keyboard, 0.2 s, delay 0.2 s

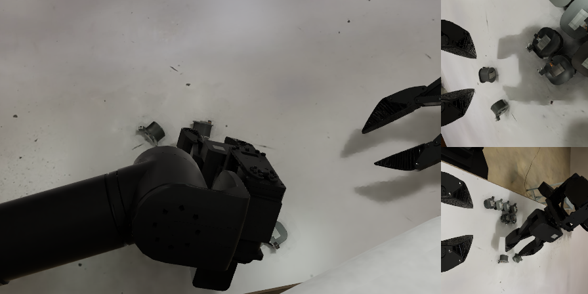R 203 680 227, -78 58 -22, -28 0 96, 41. L -15 760 265, -19 78 59, -94 -32 12, 47. Camera 827, 0 95 31, 100 0 0

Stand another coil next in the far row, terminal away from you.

R> x1 L> a1 f4 w3 z2
